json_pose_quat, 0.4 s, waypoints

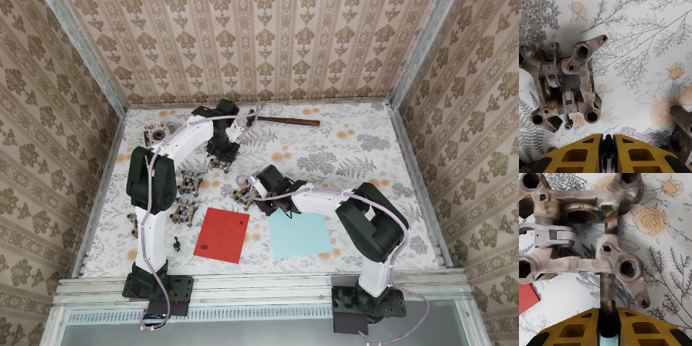R 291 10 41, 34 38 -86, 75 -66 1, 9. L 419 141 100, 16 -7 -98, -43 -90 -1, 6. Camera -152 -30 946, 52 6 -85, 7 -100 -3
{"right": {"position": [0.291, 0.010, 0.041], "rotation": [0.107, -0.877, -0.400, -0.242], "gripper": 0.009}, "left": {"position": [0.419, 0.141, 0.100], "rotation": [0.017, 0.971, -0.222, 0.086], "gripper": 0.006}}

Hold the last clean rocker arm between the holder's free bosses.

{"right": {"position": [0.296, 0.016, 0.041], "rotation": [0.112, -0.879, -0.397, -0.239], "gripper": 0.000}, "left": {"position": [0.420, 0.141, 0.100], "rotation": [0.018, 0.971, -0.221, 0.086], "gripper": 0.000}}
